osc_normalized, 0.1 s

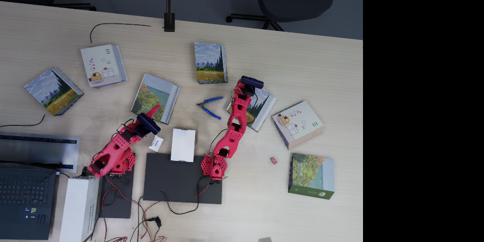R 352 -294 57, 73 -22 -65, -62 18 -76, 5. L 150 69 114, 52 -40 -75, -65 39 -66, 69. Camera -3 -5 945, 17 -4 -98, 6 -100 5

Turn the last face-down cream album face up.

[-0.026, -0.036, 0.025, 0.006, 0.019, -0.002, 0.78, 0.000, 0.000, 0.000, 0.000, 0.000, 0.000, -0.20]
